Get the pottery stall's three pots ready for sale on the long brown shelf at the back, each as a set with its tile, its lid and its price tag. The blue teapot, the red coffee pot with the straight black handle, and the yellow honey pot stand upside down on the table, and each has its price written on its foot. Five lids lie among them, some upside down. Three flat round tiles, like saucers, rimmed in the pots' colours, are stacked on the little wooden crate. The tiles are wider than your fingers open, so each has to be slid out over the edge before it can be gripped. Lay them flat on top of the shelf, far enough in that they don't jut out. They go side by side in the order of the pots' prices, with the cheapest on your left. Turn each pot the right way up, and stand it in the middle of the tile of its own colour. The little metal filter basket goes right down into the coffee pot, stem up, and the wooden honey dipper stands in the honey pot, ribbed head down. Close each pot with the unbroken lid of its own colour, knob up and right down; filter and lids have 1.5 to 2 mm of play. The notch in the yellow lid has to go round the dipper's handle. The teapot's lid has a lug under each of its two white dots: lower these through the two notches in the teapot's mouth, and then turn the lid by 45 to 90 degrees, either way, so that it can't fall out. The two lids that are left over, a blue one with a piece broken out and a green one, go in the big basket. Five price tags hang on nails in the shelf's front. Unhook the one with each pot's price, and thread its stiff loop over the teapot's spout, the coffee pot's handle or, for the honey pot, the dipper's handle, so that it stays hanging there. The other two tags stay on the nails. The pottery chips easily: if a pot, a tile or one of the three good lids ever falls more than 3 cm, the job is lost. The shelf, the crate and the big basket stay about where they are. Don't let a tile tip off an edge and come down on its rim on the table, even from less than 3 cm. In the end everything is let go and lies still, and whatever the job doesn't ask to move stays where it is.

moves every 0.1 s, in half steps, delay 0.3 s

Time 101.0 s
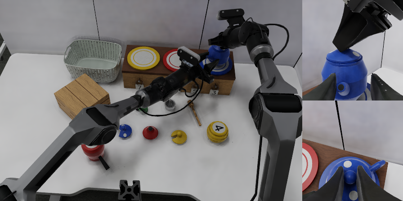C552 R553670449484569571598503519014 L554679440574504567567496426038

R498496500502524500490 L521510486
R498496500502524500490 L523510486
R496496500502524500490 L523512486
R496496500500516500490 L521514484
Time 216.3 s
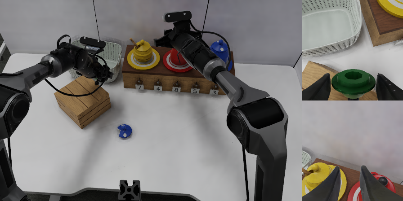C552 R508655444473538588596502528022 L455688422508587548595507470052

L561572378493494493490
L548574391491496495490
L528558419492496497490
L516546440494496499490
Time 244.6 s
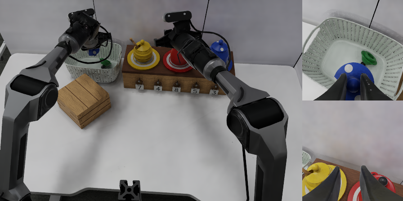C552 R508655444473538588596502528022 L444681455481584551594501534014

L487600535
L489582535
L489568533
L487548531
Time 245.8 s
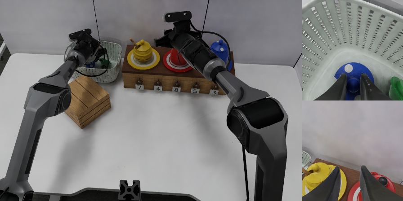C552 R508655444473538588596502528022 L435713469475584548590503543014

R464536459510476517506 L500498502500500500521
R457552444510474525511 L500498500500500500516
R473546450512486521508
R482558439517496527500 L498504496
R512588437512518521508 L506482483
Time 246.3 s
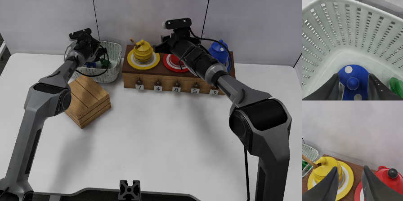C552 R504661438462535586592508537031 L435712469475584549591502542033

R534618434507534515508 L515460468
R553638445500548498508 L518428460
R564652456495556486505 L524404458
R555648467494554478500 L521390464
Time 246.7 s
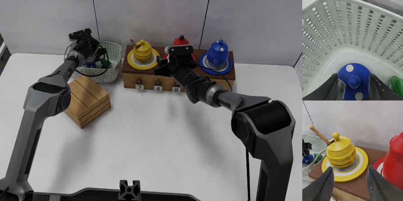C552 R504673428461527588592518535040 L434712468475584547590503543034

R546638474494550474500 L513388467
R529604483496536476500 L507410473
R515576491500526480500 L508428477
R504538500503514490500 L509458485
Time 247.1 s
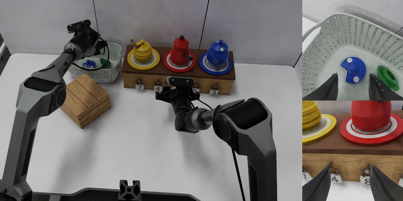C552 R512696422490530595599513506046 L437696463475583549590502543034

R500514502503506494500 L509480489
R498504502 L509494493
L509496493
R496502500 L510496495
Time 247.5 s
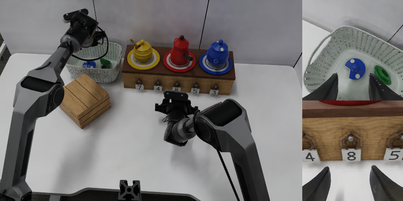C552 R515709421506532594600504492046 L437685461474583549590503543034

R498504500 L510496495
R498504498 L508496495
L504498498
hold
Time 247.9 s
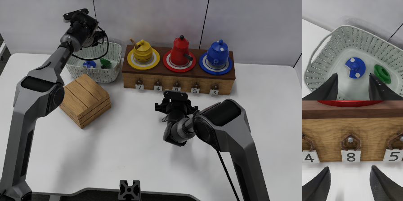C552 R515709421507532595600503492046 L438685460474584549590503543034

hold
hold
hold
R503504514
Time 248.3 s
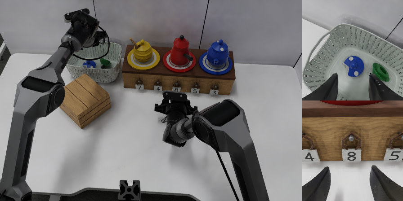C552 R515709421507531595600502492046 L439685460475584548590503543034

R506508526500502500500
R508514537
R510516541
R510518539
R505514528
R502512522
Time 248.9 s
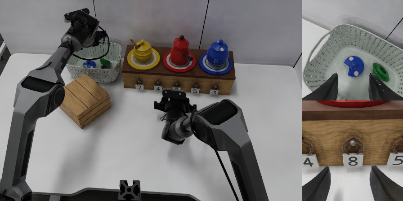C552 R516710426508530595600503491046 L439684460475584548590503543034

R502512520
R502510520
R504510520
R504508516
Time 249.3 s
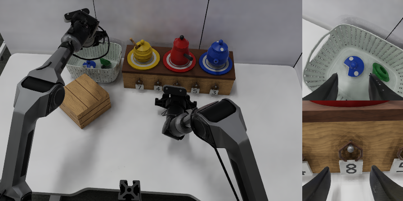C552 R516712429508530595599503490046 L439684460475584548590503543034

R504508516
R504508516
R501508512
R503506508
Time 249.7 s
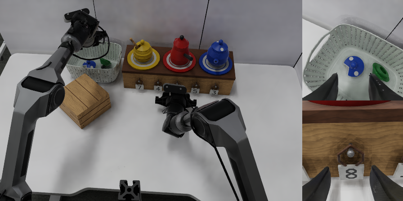C552 R516713432508530595599503490046 L439684460475584548590503543034

R502504504
R502504504
R500504504
R500504504
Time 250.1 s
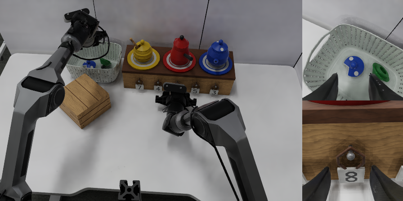C552 R517713433508530595600503490046 L439684460475584548590503543034

hold
hold
hold
hold
hold
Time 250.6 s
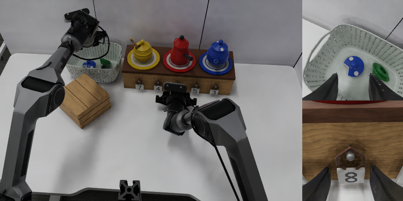C552 R517714434507531595600503491046 L439684460475584548590503543034

R500500500502500500460
R500500500502500500460
R502498500502500500469
R500498498502500500472
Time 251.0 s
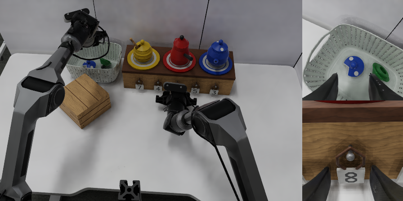C552 R517714434507531595600502492032 L439684460475584548590503543034

R500492498502500500472
R502486500502500500472
R502484498
R502480498
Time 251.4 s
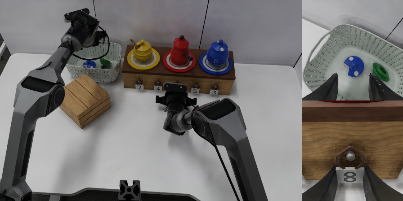C552 R517714434507531595600502492029 L439684460475584548590503543034

R502480498
R500484498
R496490480
R492494463
R496490454500498502490
R497486452501498506490
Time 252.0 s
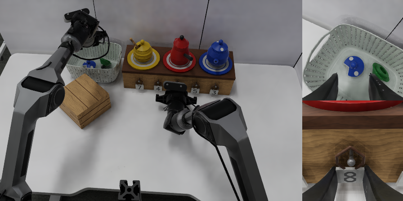C552 R517713434507531595600502492029 L439684460475584548590503543034

R512474461494490517490
R521462470488482525490
R519444468476476538490
R517434464462474546490
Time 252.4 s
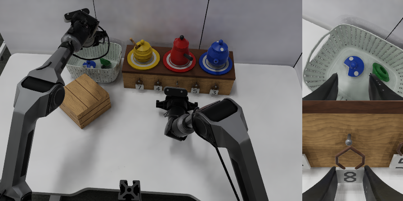C552 R517713426504533594600503494029 L439684460475584548590503543034

R510420457452480545490
R505410451445486539490
R514404454444498523490
R527396463445510513490
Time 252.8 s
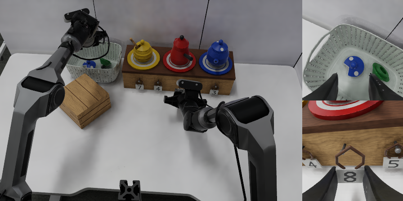C552 R519702422485544589597524504029 L439684460475584548590503543034

R544400478453522496490
R563410486458534484490
R577438503467540473490
R580460515475540468490
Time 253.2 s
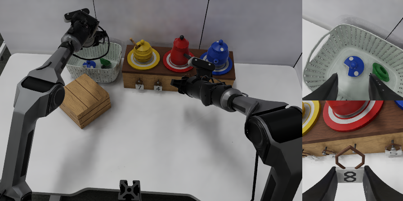C552 R521683416477568570592538494029 L439684460475584548590503543034

R573490525481536466490
R567516534484532463490
R553528531487524469490
R541526526491518473490
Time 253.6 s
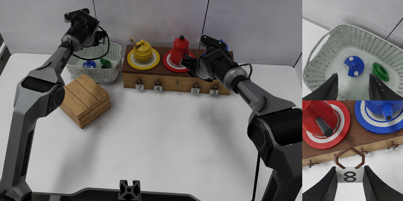C552 R534674421503578562593521470029 L439684460475584548590503543034

R521516512495510484490
R508506503497506492490
hold
R498496496
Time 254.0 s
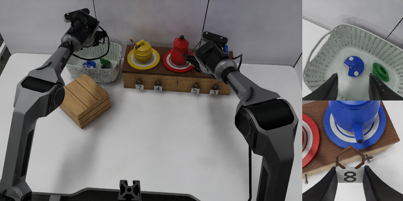C552 R542680426522580556591503459029 L439684460475584548590503543034

R497498494
R497498494
R498498496
hold
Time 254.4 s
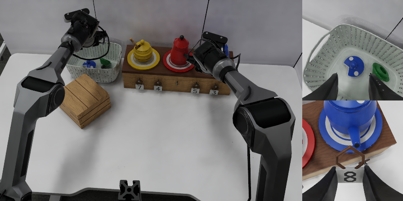C552 R542680427523580556591503459029 L439684460475584548590503543034

hold
hold
hold
R506502501
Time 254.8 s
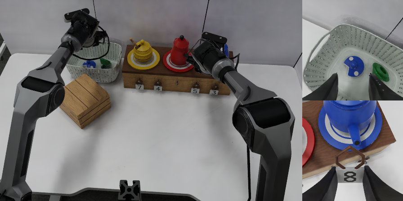C552 R542680426523580555591502458029 L439684460475584548590503543034

R511504505
R515508509
R517512510
R519514512
R517514512
R513512509
R509510507
R507510507
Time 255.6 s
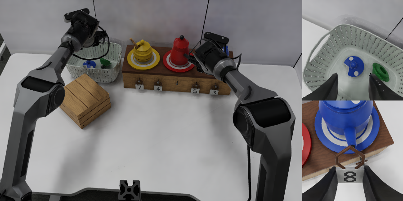C552 R544680427524580555590502458029 L439684460475584548590503543034

R505512510
R507514513
R508514517
R508516521
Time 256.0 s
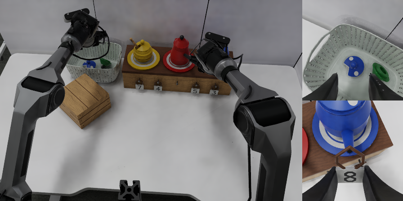C552 R545681428524580555591502458029 L439684460475584548590503543034

R508516523
R508512517
R507510515
R506510518
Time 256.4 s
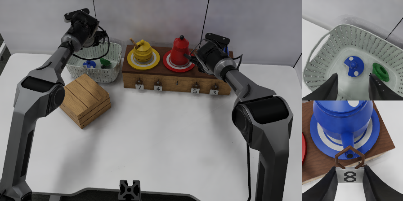C552 R546683430524580555591502458029 L439684460475584548590503543034

R506512518
R506514518
R505514516
R503510514
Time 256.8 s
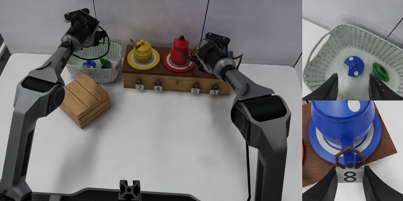C552 R547685432525580555591501458029 L439684460475584548590503543034

R503506510
R503504506
R503504506
R503504506
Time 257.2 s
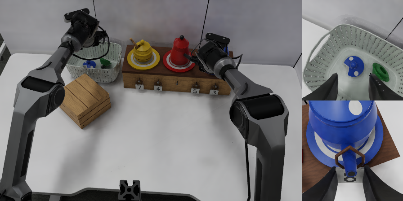C552 R547686433525580555591501458029 L439684460475584548590503543034

R502504504
R500502504
hold
hold
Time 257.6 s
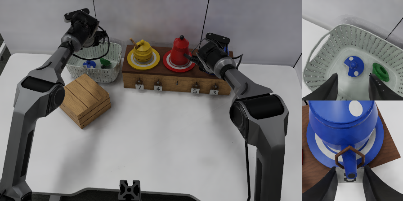C552 R547686434524580555591502458029 L439684460475584548590503543034

hold
hold
hold
R500500500502500500518
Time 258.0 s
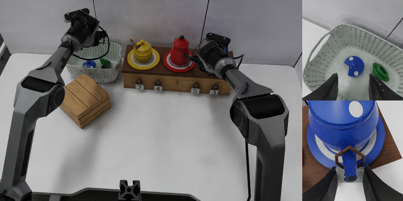C552 R547687434523580555591502458029 L439684460475584548590503543034

R500500500502500500518
R500500500500500500514
R502502496
R504502496
R504502498
R495484484
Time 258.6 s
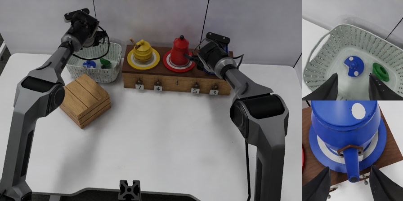C552 R547686434523580556591503459045 L439684460475584548590503543034

R487468473
R484454461498498502500
R482446456498496504500
R483458445499484514500
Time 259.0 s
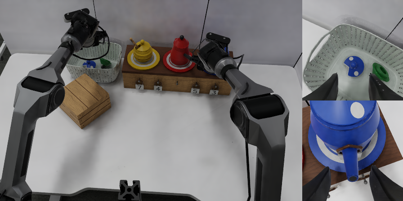C552 R547686434523580556591503459045 L439684460475584548590503543034

R488474435498472524500
R482496435509460531500
R483508443519454534500
R477530472534458523500
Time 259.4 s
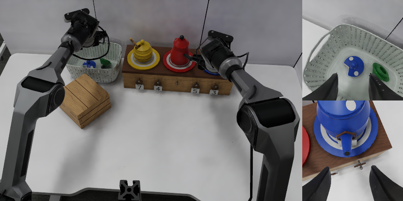C552 R545679424515582556593507465045 L439684460475584548590503543034

R476546496545464512500
R466566523550480495500
R463574538549490483500
R473554533533500485500
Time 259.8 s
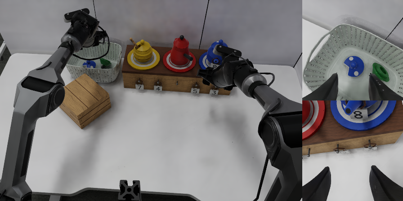C552 R542684415487575565596525490045 L439684460475584548590503543034

R470558519524506474500
R467568513521514470500
R471566507517514468500
R476556496509514473500
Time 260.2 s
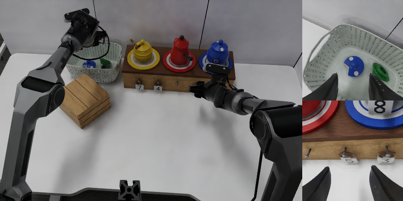C552 R538695419489561578598520498045 L439684460475584548590503543034

R487528495506508483500
R496510498503506490500
R500500502504502496500
hold
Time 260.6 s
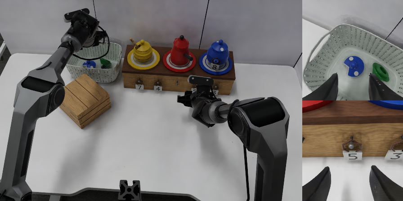C552 R533706420502556583600506493045 L439684460475584548590503543034

hold
hold
hold
R496500500
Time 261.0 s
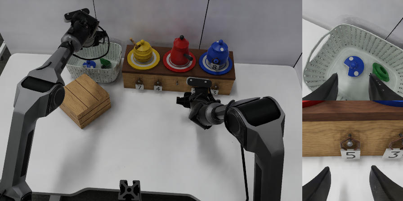C552 R533707420506555583600503491045 L439684460475584548590503543034

R496498500
hold
hold
hold
